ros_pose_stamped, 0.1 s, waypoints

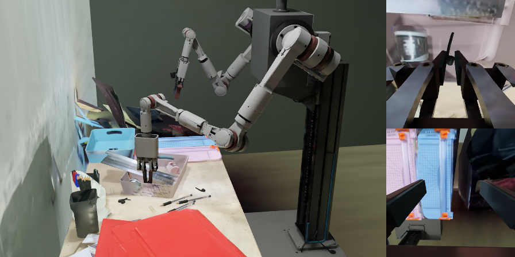R 447 -412 227, 24 0 -97, -1 -100 0, 78. L 603 181 57, 0 0 -100, -96 28 0, 13. Base. Camera 607 1781 857, -11 -93 -34, -99 11 0
right_pose: {position: {x: 0.4467, y: -0.4123, z: 0.2270}, orientation: {x: -0.992, y: 0.003, z: -0.123, w: 0.002}}
right_gripper: {position: 0.0780}
left_pose: {position: {x: 0.6033, y: 0.1813, z: 0.0570}, orientation: {x: -0.600, y: 0.800, z: -0.001, w: 0.001}}
left_gripper: {position: 0.0130}
base: {forward: 0.0000, left: 0.0000, turn_left: 0.000}

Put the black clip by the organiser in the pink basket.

right_pose: {position: {x: 0.4460, y: -0.4124, z: 0.2265}, orientation: {x: -0.992, y: 0.003, z: -0.122, w: 0.002}}
left_pose: {position: {x: 0.6018, y: 0.1803, z: 0.0457}, orientation: {x: -0.594, y: 0.804, z: -0.003, w: 0.002}}
left_gripper: {position: 0.0000}
base: {forward: 0.0000, left: 0.0000, turn_left: 0.001}
